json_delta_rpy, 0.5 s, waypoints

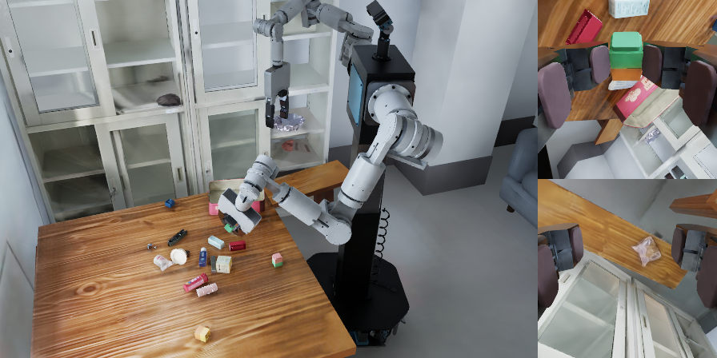R 354 -439 231, 0 -1 -100, 65 76 -1, 101. L 567 236 134, 17 -59 -79, 71 -49 51, 36. Base. Camera 478 1726 1367, -3 -82 -56, -100 4 0

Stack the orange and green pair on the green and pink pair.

{"right": {"position": {"x": 0.0, "y": 0.0, "z": 0.1}, "rotation": {"roll": 0.0, "pitch": -0.1, "yaw": 0.0}}, "left": {"position": {"x": -37.2, "y": 47.8, "z": 5.8}, "rotation": {"roll": 8.3, "pitch": -26.0, "yaw": -30.8}, "grip": 0.34}}
